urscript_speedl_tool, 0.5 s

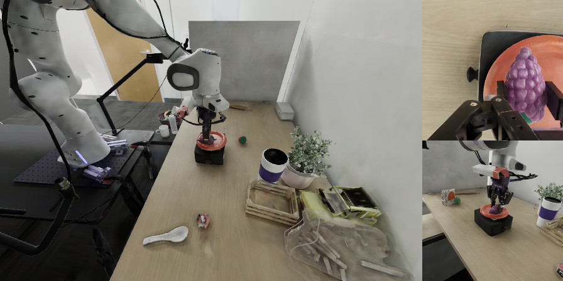R -20 421 548, -4 100 0, 6 0 100, 44. Camera 539, 0 62 78, 100 0 0

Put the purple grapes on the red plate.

speedl(in_tool([0.003, -0.001, 0.002, 0.01, 0.00, -0.01]), a=5)
rq_move(241)
